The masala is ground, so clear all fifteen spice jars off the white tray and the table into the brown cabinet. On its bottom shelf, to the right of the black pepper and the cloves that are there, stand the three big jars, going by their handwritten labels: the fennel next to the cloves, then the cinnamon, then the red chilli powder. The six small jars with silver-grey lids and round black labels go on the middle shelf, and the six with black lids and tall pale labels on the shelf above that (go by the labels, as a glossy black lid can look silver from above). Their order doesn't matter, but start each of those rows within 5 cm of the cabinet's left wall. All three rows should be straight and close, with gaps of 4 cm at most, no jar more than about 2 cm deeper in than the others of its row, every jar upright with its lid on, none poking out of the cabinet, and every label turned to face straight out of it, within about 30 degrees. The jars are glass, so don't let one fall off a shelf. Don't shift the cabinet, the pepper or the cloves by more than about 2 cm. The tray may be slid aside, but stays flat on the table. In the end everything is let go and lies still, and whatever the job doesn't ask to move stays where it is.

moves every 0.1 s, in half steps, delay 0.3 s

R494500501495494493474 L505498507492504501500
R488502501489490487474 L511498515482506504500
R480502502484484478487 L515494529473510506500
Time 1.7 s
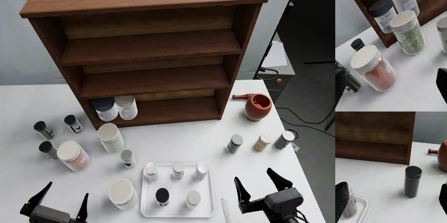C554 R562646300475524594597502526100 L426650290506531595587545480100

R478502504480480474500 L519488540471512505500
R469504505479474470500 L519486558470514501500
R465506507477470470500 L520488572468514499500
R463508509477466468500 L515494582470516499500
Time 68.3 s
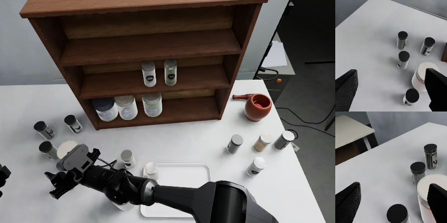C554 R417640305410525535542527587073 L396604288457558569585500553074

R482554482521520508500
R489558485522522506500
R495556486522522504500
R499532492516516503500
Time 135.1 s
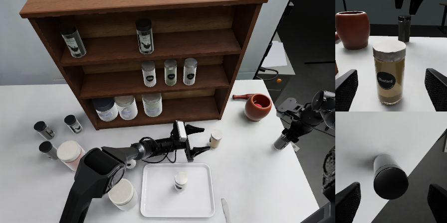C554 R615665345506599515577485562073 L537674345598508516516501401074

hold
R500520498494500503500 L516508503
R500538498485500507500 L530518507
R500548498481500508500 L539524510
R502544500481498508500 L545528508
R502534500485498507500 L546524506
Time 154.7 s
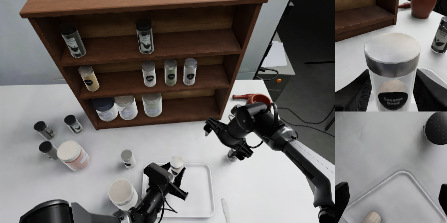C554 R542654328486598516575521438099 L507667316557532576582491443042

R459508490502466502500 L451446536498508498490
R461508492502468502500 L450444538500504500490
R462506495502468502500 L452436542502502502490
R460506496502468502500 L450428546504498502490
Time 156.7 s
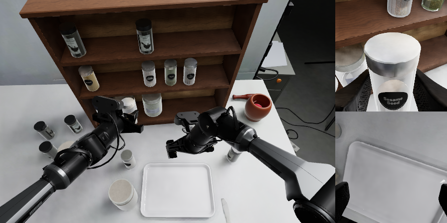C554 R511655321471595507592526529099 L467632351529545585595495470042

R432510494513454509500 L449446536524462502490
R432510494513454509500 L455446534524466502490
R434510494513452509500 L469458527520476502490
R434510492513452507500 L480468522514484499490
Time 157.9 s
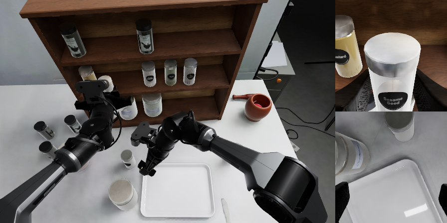C554 R483658316460592497538520590099 L451619363493530595600500508042

R465508469507452507500 L498494500
R467508469507452507500 L498496500
R471508467507452509500
R471506465507452509500
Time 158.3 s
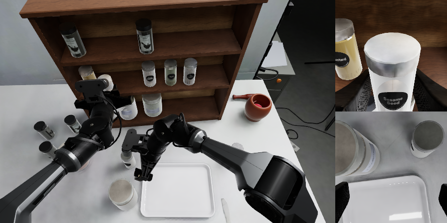C554 R477659312458590492512514598099 L451619363493529595600500508042

R475504464507452509500
R477504462507452509500
R480504458505452509500
R483504460503456508500
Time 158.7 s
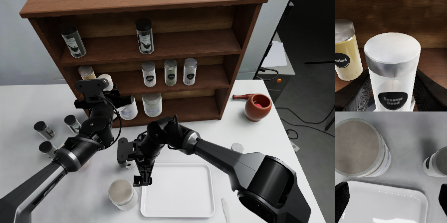C554 R472659308457589486485508598099 L451618363492529596600500508042

R487504469501468506500
R488504475501474506500
R490506477500478504500
R490506477500478504500
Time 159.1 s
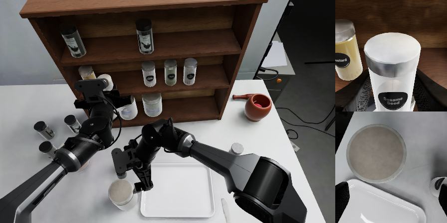C554 R469659302458588479460503592099 L451618363492529596600500508042

R492506477500480504500
R492510479498484504500
R490512481498486504500
R491512485496492502500
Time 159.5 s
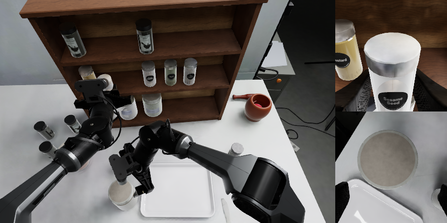C554 R468659299459588475449500586099 L451618363492529596600500508042

R495510490496496502500
R497508494
R497508494
R496508496
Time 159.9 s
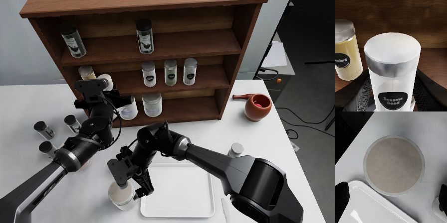C554 R468659297459587473443499582099 L451618363492529596600500508042

R496508496
R498508496
R500506498
R500504498
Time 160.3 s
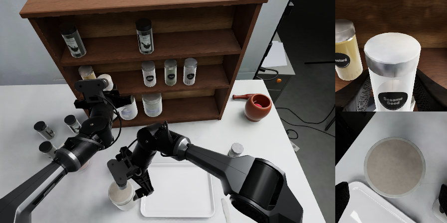C554 R467659297459587473443499582099 L451618363492529596600500508042

R502504498
hold
hold
hold
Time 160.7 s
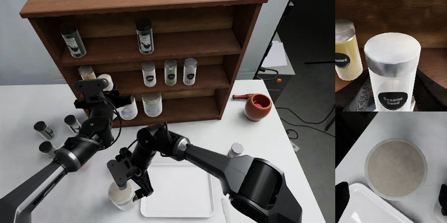C554 R467660296459586471443500582099 L451618363492529596600500508042

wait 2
R490514495500504500500 L498500518
R483530490500510500500 L495500536
R477540488500514500500 L498504550
R473544490500516500500 L499514556
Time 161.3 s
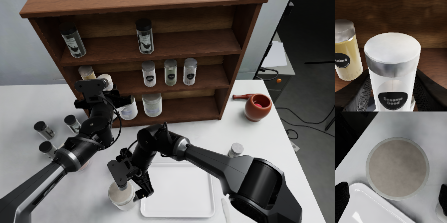C554 R467660296459587471443500582099 L451618363492529596600500508042

R475538492500512502500 L503520556
R478532494500508502500 L505520557
R482526496 L506522551
R484522499 L506520545
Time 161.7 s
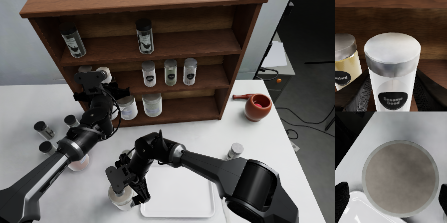C554 R465666294459587473446501584099 L449616369490526596599500510042

R486518499502504500496 L505522533
R488516499 L506524525
R490510499502502500492 L506526519
R494506501500502500494 L509528515
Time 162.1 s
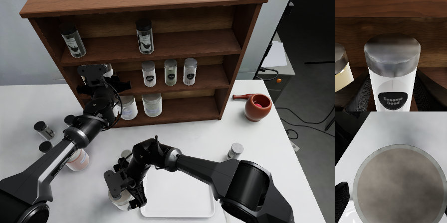C554 R462671292458587474449501586098 L448618378490527596600500510042

R496502504500502502492 L509524511
R496500504502502502494 L507518509
R496498504502502502460 L507516507500504500520
R496498504502502502460 L506516505498504500520
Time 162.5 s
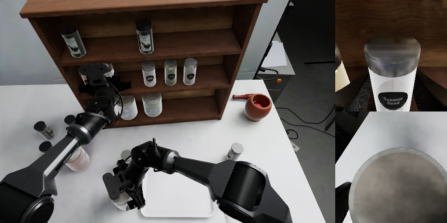C554 R461673291458587474448501586090 L448620380491528596600500510042

R498498502500502500460 L506516505498502502517
R498498502500502500460 L506520503
R500480502500502500460 L506520503
R500464502 L506520503
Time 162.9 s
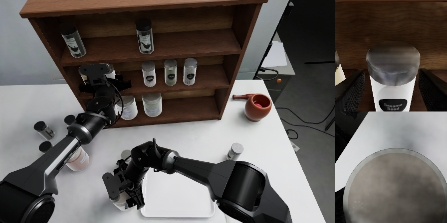C554 R461673292457587474449500586079 L448620381491526596600500509060

R502454502500504500490 L504518502
R501442506502506502490 L504512500
R507438513502514500490 L502508498
R512438519502522500490 L500506498
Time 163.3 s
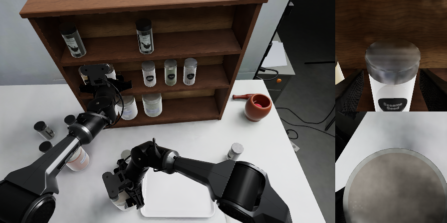C554 R461673292457587475451501587079 L449621381491527596600500509061

R520444526502532498490 L500504500
R525448530502538496490
R531458537501544494490
R532462543500548496490
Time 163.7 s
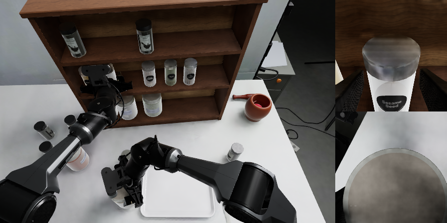C554 R462666293457587478458502591079 L449622381491528596600501509061

R534466549502550498490
R534468551504550498490
R531470553506550499490
R531472553506550501490
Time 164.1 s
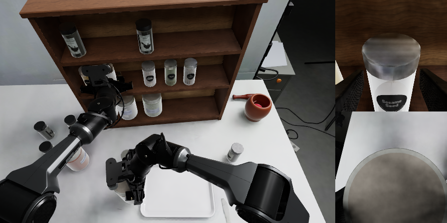C554 R467662297457590487481505598079 L449622381491528596600501509061

R531474555506552501490
R533474557506552503490
R533476559506550503490
R531478561508550503490
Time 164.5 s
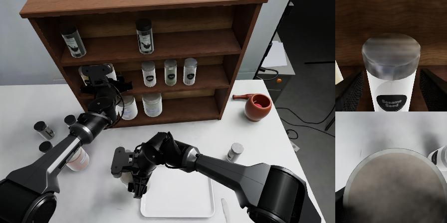C554 R472660303459591500508504600079 L449622381491528596600501509061

R531482563508550503490
R529484563508550503490
R528484565508550503490
R528486565508550503490
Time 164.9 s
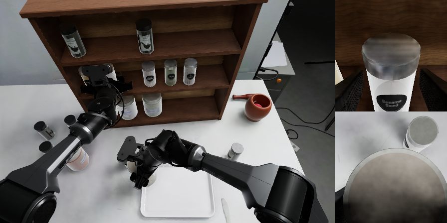C554 R477660310461592510532503595079 L449622381491528596600501509061

R526490567508550503490
R524492568508550503490
R522496570508550505490
R520496570508550505490
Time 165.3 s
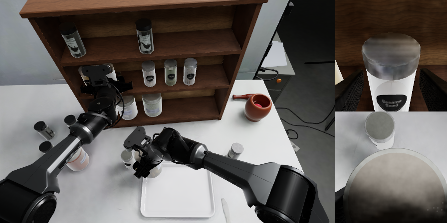C554 R481660318468592522557501582079 L449622381491528596600501509061

R520496568510550503490
R518498568510550503490
R520498566510550503490
R524500564508550503490
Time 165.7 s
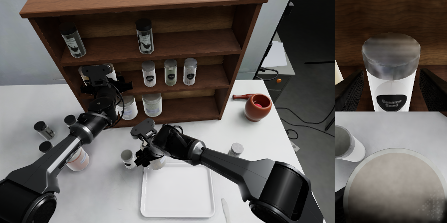C554 R486662328476592532579499561079 L449622381491528596600501509061

R525500562508550503490
R525500560510550503490
R525500558510548505490
R525500556512548505490
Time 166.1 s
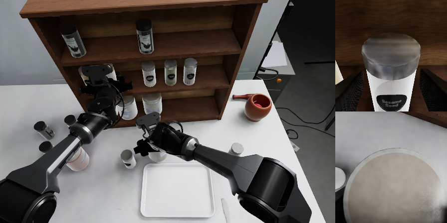C554 R488665336486590540593498537079 L449622381491528596600501509061

R524502550510540505490
R520504544510534503490
R515506531508522503490
R510506523508512501490
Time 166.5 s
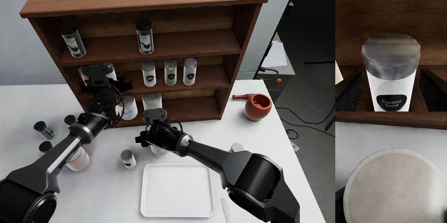C554 R491667343495589546599500511079 L449622381491528596600501509061

R507504517506506501490
R505500514
R505504512
R505506512
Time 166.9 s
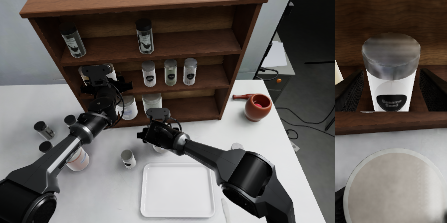C554 R493670346500588548600501500079 L449622381491528596600501509061

R505510512
R505508512
R505502512
R505498512
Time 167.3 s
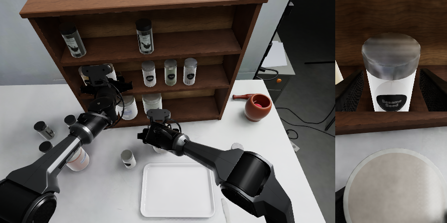C554 R493673347500588548600501499079 L449622381491528596600501509061

R507496511
R507498511
R507498511
R507496511
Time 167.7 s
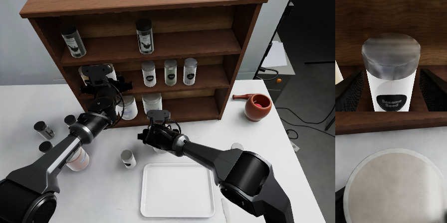C554 R492673347499587548600501499079 L449622381491528596600501509061

R505498509
R503498506
R502496502
hold
hold
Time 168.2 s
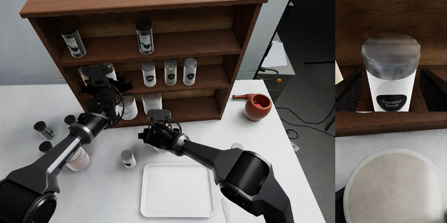C554 R493673348500587549600501499079 L449622381491528596600501509061

hold
L501500492
L501498484
L502498474
L503496466
L504494456
L505494448
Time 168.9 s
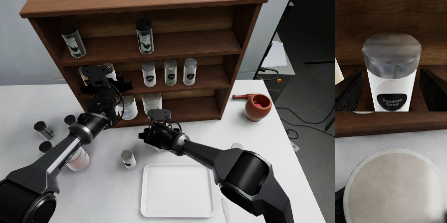C554 R493673348500587549600500499079 L449622381491528596600500509061

L503494442
L502492438
L502492434500500502500
L500492432
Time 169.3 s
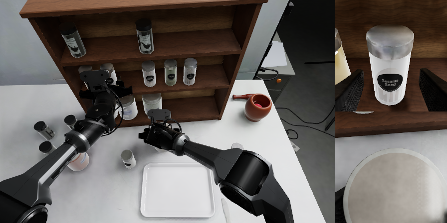C554 R493673348500587549600500499079 L450621374492528596600499508061

L501494424498504504500
L501498418496506504500
L504508412493510505514
L506518412491514505514
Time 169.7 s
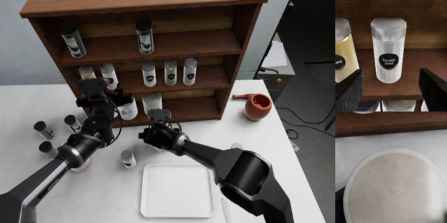C554 R493673348500587549600500499079 L451620366493528596600499507061

L512530415489520507507
L517538417489524507500
L527546422487528507500
L535552427487530507500
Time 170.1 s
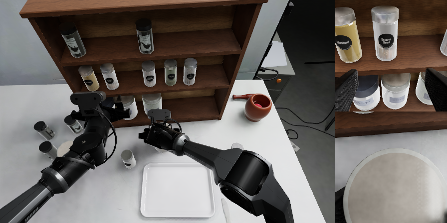C554 R493673348500587549600500499079 L452620351499531595600500501074

L538556431485532509500
L540558433485534509500
L544558436487534507500
L546560436487534507500
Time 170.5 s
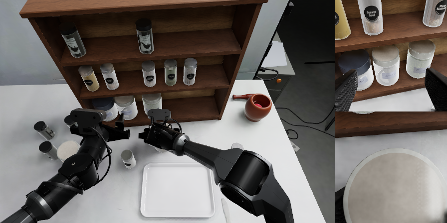C554 R493673348500587549600500499079 L455626339511537592599503487074

L548560438487536507500
L548560440487536507500
L550558440487536507500
L550558440486536505500
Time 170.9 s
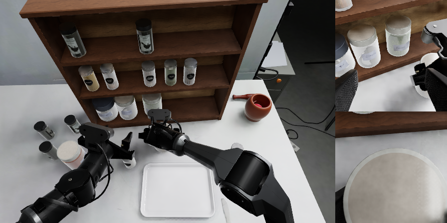C554 R493673348500587549600501499079 L462635329525544586595505470074

L552558440488536505500
L554558439488536505500
L556556439488536503500
L553556441488536505500
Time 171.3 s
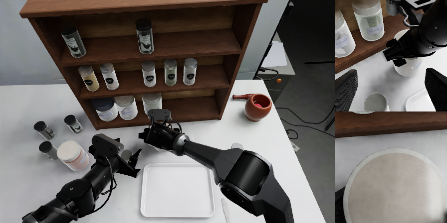C554 R493673348500587549600501499079 L470644321539551577587505452074

L555558441486536505500
L558560439486536505500
L560556439486536503500
L560554439486536503500
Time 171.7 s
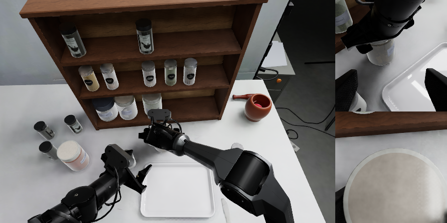C554 R493673348500587549600501499079 L479651313552555565577502436074

L563552441488536501500
L565550444488538501500
L569548448490536499500
L573542452490534495500
